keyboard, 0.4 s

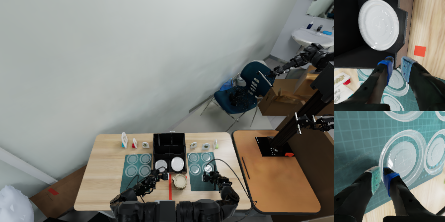R 291 1224 416, -20 82 54, 3 -55 84, 2. L -99 1169 407, 12 84 54, 3 54 -84, 11. Camera 1241, -2 76 65, 100 2 0

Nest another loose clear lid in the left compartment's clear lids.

R> a36 r40 s8 x2 L> a116 f11 s13 l2 z7
